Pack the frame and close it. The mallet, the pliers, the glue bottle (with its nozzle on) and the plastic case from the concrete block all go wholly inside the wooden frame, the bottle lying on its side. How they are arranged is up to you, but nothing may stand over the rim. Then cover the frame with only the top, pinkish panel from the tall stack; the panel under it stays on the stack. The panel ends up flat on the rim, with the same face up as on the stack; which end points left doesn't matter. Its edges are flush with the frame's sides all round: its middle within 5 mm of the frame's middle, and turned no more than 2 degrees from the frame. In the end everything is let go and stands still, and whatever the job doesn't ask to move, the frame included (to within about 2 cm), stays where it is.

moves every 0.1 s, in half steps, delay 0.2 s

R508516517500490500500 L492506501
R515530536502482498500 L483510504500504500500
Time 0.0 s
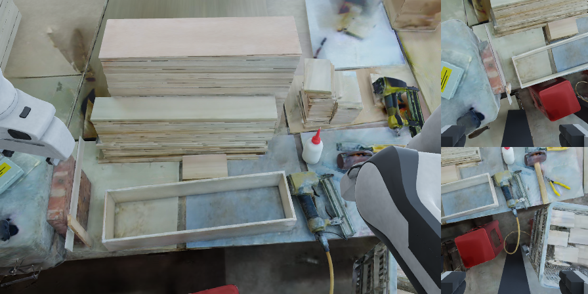C556 R575642312500600500599500488079e559556198 L411642338498600500598502482078e394556225

R523546553502476498500 L475516508
R523546554502474498500 L473518507500504500500
R522538546502478498500 L477516506500506500500
R521538548502478498500 L475516508
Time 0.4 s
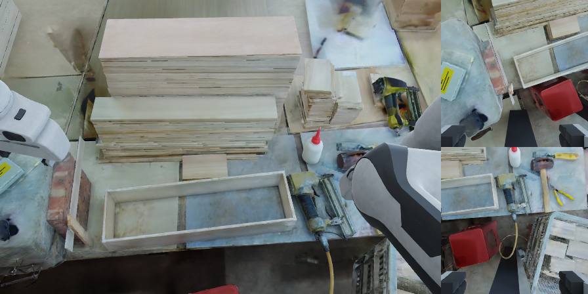C556 R578648319501600501600499502078e561552208 L407644339498600500598502480078e394555226

R521542550502474498500 L471518509500506500500
R521542550502476498500 L469520509500506500500
R521542550502476498500 L469520507500506500500
R521540550502474498500 L469518509500506500500
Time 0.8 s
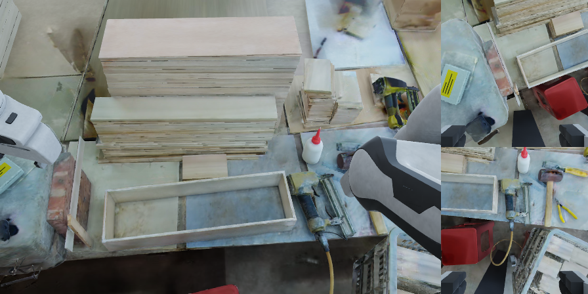C556 R582657329501600503598498520078e564550223 L402647340498600500597502476078e394554228

R521540548502478498500 L471518509500506500500
R523544551502478498500 L469520509500506498500
R521542552502474498500 L469520509500506500500
R519540550502476498500 L469520507500506500500
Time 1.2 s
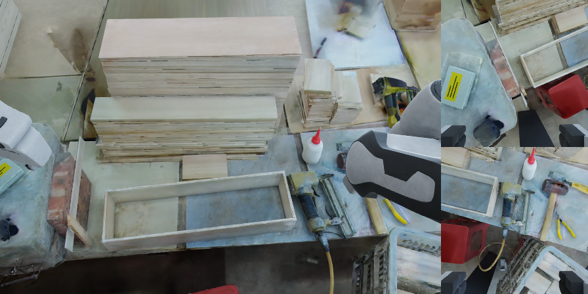C556 R586665338502600505593496537078e567550239 L396651342498600500596502472078e393553232

R521542550502476498500 L471520509500506500500
R521542550502474498500 L469520509500506500500
R521542548502478498500 L467520509500506500500
R523544551502478498500 L469520509500506500500
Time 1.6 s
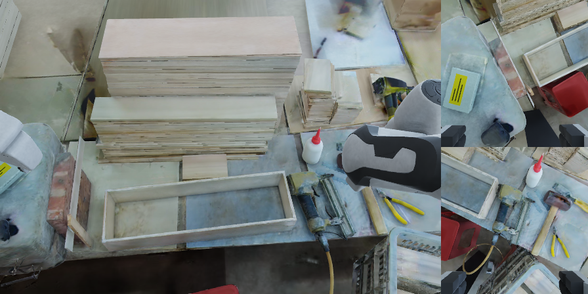C556 R590674348503600507584494554078e568553253 L390655343498600499595501468078e393552235

R521542550502474498500 L469520509500506500500
R521540550502476500500 L469518509500506500500
R521542550502478500500 L469518509500506500500
R521542552502476498500 L469518509500506500500
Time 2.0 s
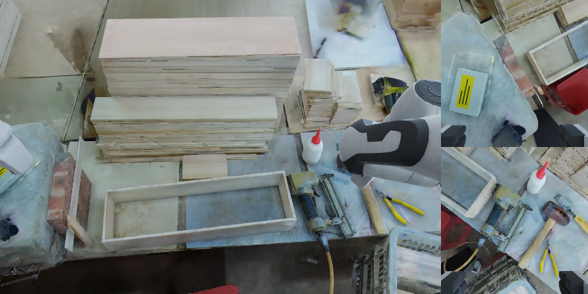C556 R594683358503600509573492568078e570558267 L384659344499600499593501464078e393551240

R521542550502476498500 L469518509500506500500
R521544550502476498500 L469520509500506500500
R523544551502474500500 L469520509500506500500
R521540548502476500500 L469520509500506500500
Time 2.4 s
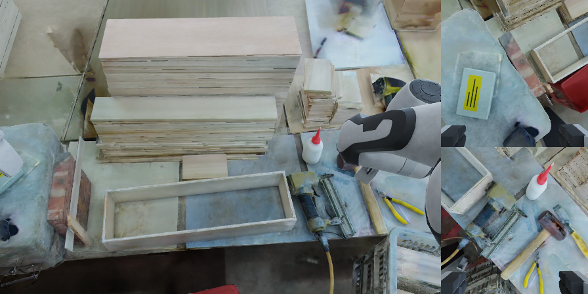C556 R598691368503599510559490580078e573566278 L378663346499600500591501460078e392550245

R519542550502478500500 L467518509500506500500
R519542552502476498500 L467518509500506500500
R519542550502476498500 L469518509
R523546551502476498500 L469520509500506500500
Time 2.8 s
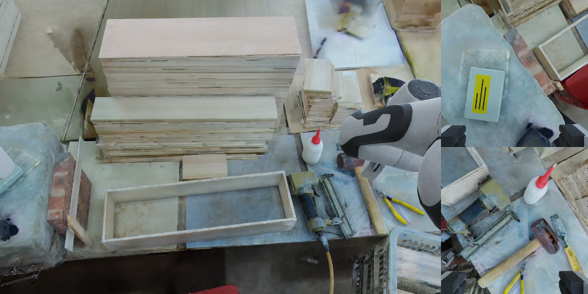C556 R602700377502599512544488589078e578574287 L372667347499600500590501456078e391550251

R523544551502474498500 L471520511500508500500
R521542550502476498500 L469518509
R521544548502476498500 L471520509500504498500
R521546548502474498500 L473522509500506498500
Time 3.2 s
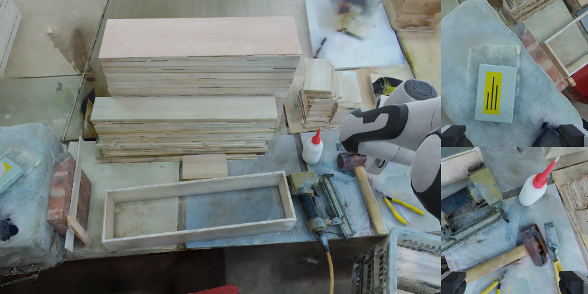C556 R607709387501599514526486595078e583585294 L366671348499600499588501452078e390549257

R520546546502478500500 L473524509500506498500
R516554540502478500500 L479526508500506500500
R515558536502476498500 L485526507
R513560533500478498500 L487526505502504500500
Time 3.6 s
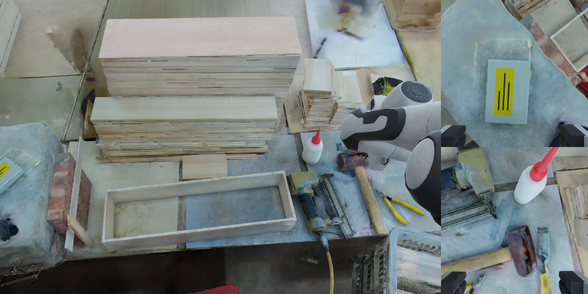C556 R610718396499599516509484598078e588597300 L360675350500600499586500448078e390550264

R512556525500484500500 L491522505
R508544517500488500500 L496516504500502498500
R505536509502490500500 L498512502
R503530508502490500500 L498510504
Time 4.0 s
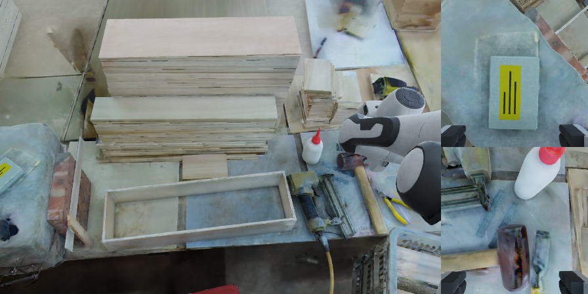C556 R613730402498599516495484599078e592610304 L358680350500600500584500446078e390551270

R503526508502492500500 L498508504500502500500
R504516504 L500506502
R502512502500498500500 L498506502
R500512502500496500500 L498506502
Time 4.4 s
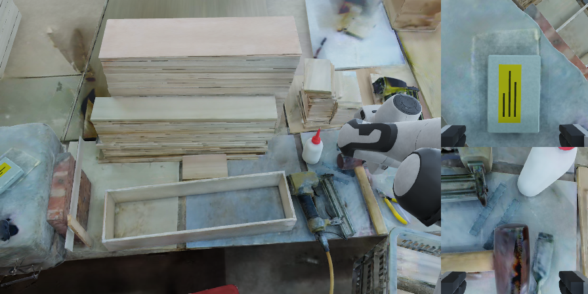C556 R613736403497599517489483598078e593616305 L358682350500600500584500445078e390551272

R502516502 L498506502
R502518502500496500500 L500506502
R502516502 L500506502
R502512502 L500506502
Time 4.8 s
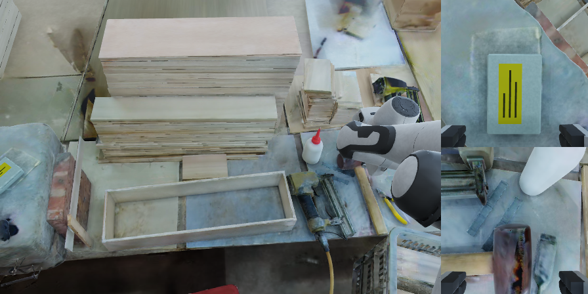C556 R613738403497599517487483598078e593618305 L358682350500600499584500445078e390551273

R502508500 L500504502
hold
hold
hold
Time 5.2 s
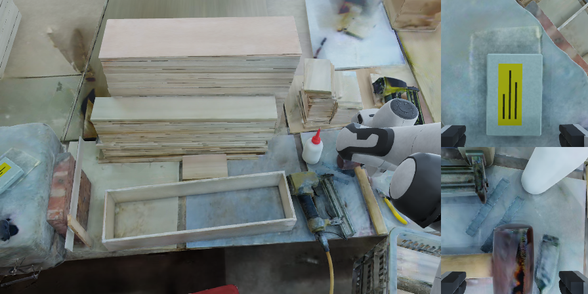C556 R613740403497599517486483598078e594620305 L358683350500600500584500445078e390551274

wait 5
R482518502 L509514513500502500500
R466536503500502500500 L518526524
R470532503 L518526522
R489528505 L511524511
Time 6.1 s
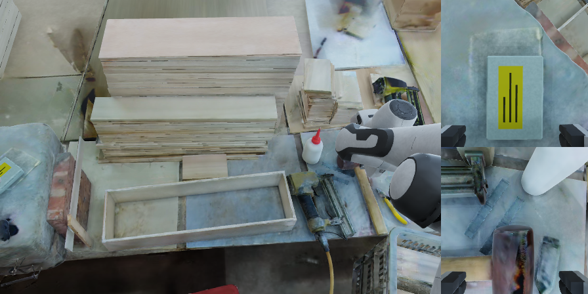C556 R611742403496599517486483598078e593621305 L358685352500600500583500445078e390552276

R505524507 L502522504
R504532504 L504526504
R498530504 L505526507
R497518506 L503516506
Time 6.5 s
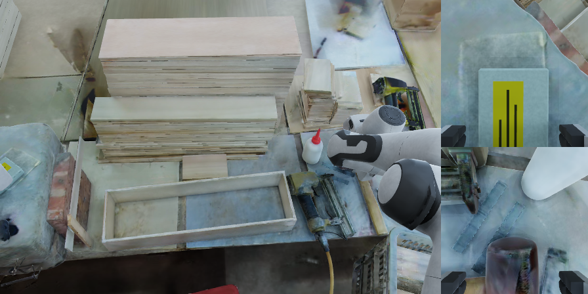C556 R609749404497599517487483598078e592627307 L361690354500600499583500445078e392554283

R499506506 L500508502
R498510502 L500508500
R498510502 L502508500
R500514502 L500510500
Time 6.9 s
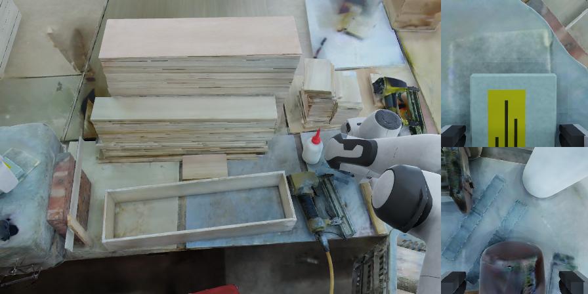C556 R608752405497598517487483598078e591632307 L361693355500600499583500445078e392555288

R500516504 L500512500
R500512504 L500510500
R500506502500500498460 L500504500500502500460
R500500502500500498460 L500500502500502500460
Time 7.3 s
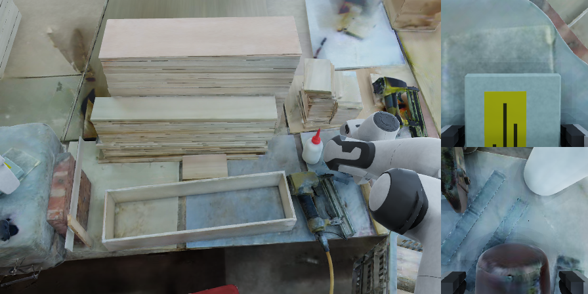C556 R608755405497598517487483598078e591635307 L361696355500600499583500445078e392556289

R500498500500500498460 L500498500500500500460
R500498500500500500460 L500500500500500500460
R500498500500500500460 L500500498500500500460
R500498500500500500460
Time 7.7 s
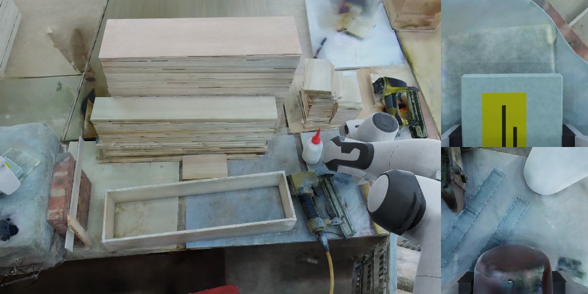C556 R608756405497598517487483598054e591636307 L361696355500600500583500444066e392556290

hold
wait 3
R500484500500506500490 L502474500
R500470500500510500490 L504450500
R500466500498516498490 L526438499500494500490
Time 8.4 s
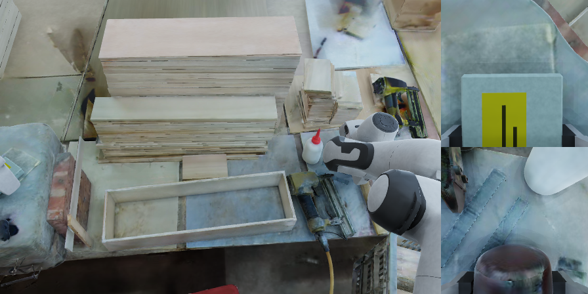C556 R608756405497598517488482598054e590635307 L361695355500600500583500444066e392556288

R498474500498522500490 L547446495500488500490
R498486498498520500490 L553466495498488500490
R498466500500512500490 L555488497498488500490
R502444500500508498490 L559506498498484500490
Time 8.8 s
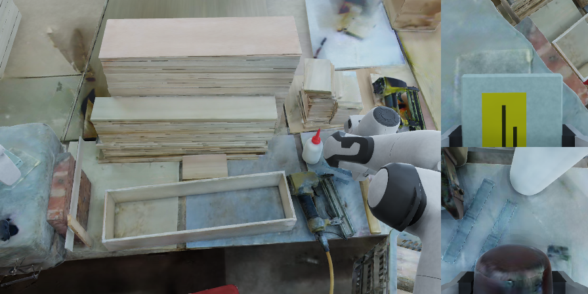C556 R608750405499599517500483599054e589629307 L368684355500600500586500448066e392552277

R500434500500508500490 L571516497500484500490
R499438494498506500490 L570516499502486500490
R497444492498506500490 L564514500500484500490
R497444492498506500490 L564514498500484500490
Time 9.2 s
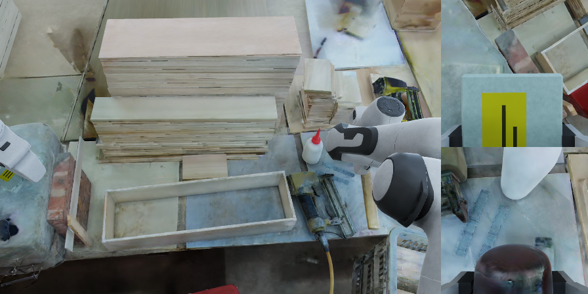C556 R608739406501598517507483598054e588619307 L380685354500600500591500458066e394551275

R490450479498512502490 L568516501500484500490
R485460464498518502490 L568516499500484500490
R484466456500518500490 L566516499500484500490
R480478456500518500490 L568514501500484500490
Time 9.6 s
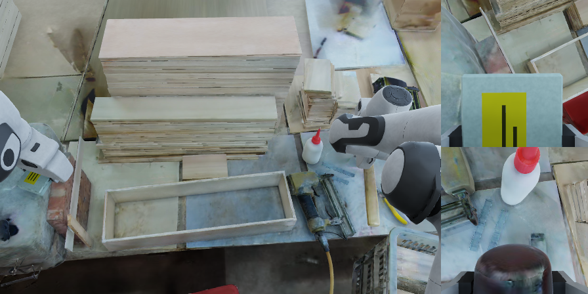C556 R607728403501599516514484598054e586608305 L394688354500600500595500469066e397552276

R479492452498520500490 L566516499500484500490
R479502450498520500490 L566516499500484500490
R476498457500522500490 L568516501500484500490
R472496461500522502490 L568516501500484498490
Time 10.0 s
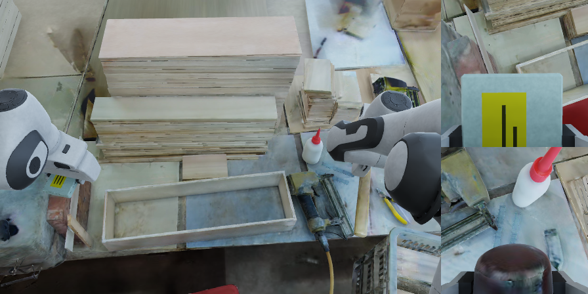C556 R603725393503599515528485595054e583598302 L408690353500600500598500480066e401552279

R473496467498520502490 L566518501500484498490
R471500471498520500490 L566524501500484500490
R470498475498522500490 L564528500498484500490
R466498477500522500490 L564530502500486500490
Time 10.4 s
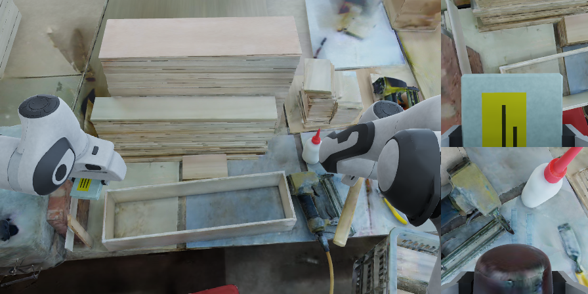C556 R598725385504599513544486589054e578593301 L422694353500600500600500492066e406554283

R464498480500522502490 L558538502500486500490
R465498485500522500490 L552546501500486500490
R467498489498520500490 L550548501500488500490
R463498490498520500490 L542554502500490500490
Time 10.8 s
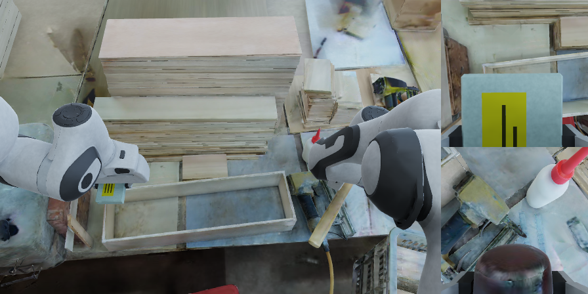C556 R591725381506599512558487580054e572591301 L434700352500600500600500503066e412558289

R461500492498522502490 L536560502500492500490
R462500494498520502490 L530564503500492500490
R462498494498520500490 L524568504
R462498494498522500490 L518568502
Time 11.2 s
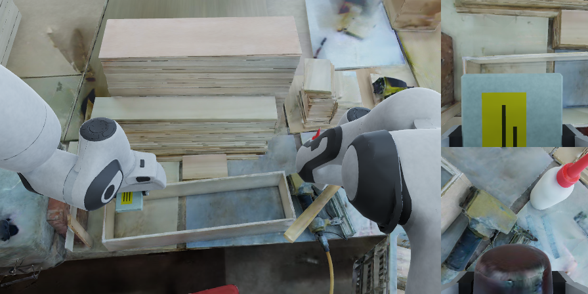C556 R584725379507599510570488570054e565589300 L442711352500600500600500510066e420565299

R461498492498520502490 L510568503500496500490
R458498494498520502490 L506570503
R463498492498522502490 L504570504
R462498494498520500490 L502570504
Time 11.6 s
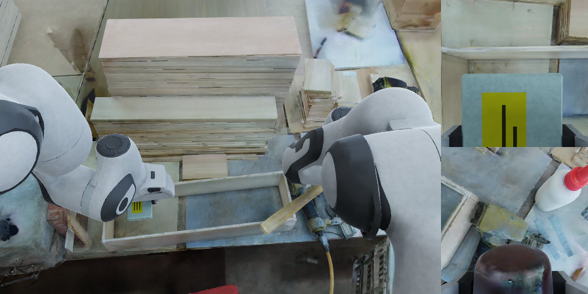C556 R576725377507599508581489558054e558589300 L445725352500600500599500512066e427575309

R460500494498520500490 L500572504
R462500494496522500490 L502572504
R462500494496522502490 L502570504
R460500496498522502490 L500568504
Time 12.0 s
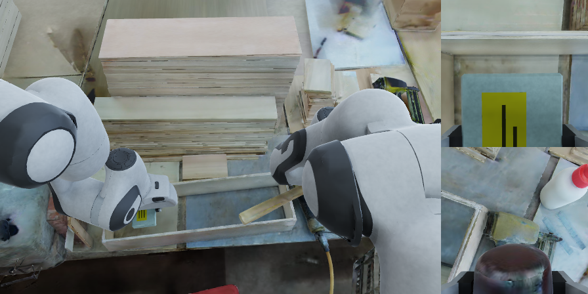C556 R568725376508600506589490544054e552588299 L446739352500600500599500513066e430587317

R464498496498520502490 L500562502
R468500495498516500490 L500554502
R476500498498512500490 L500540504
R478500498500512500490 L500528504
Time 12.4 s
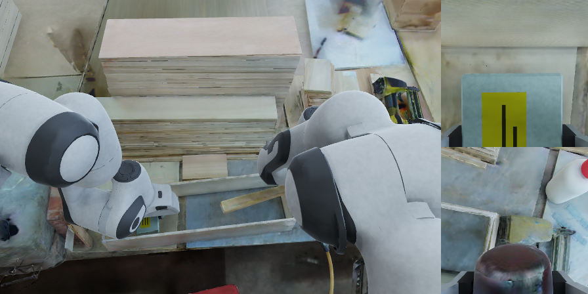C556 R560725375507600503595492530054e547588298 L446752352500600500599500513066e433599323

R476500496498512502490 L498524502
R476500496498512502490 L498524500
R480500498498510500490 L500520502
R486498501500506500490 L500514504
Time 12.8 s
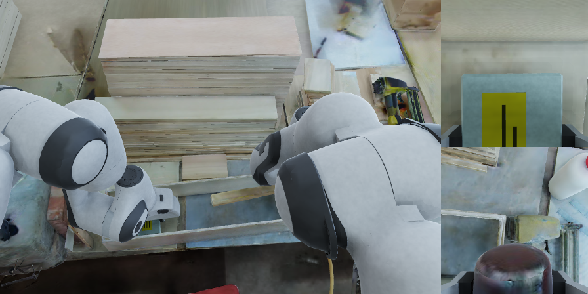C556 R556725374507600502598493521054e544588297 L446758352500600500599500513066e433605325

R488500501498506500490 L500514502
R486500499498506502490 L498518500
R486500499498506500490 L498520500
R488500501 L498514502
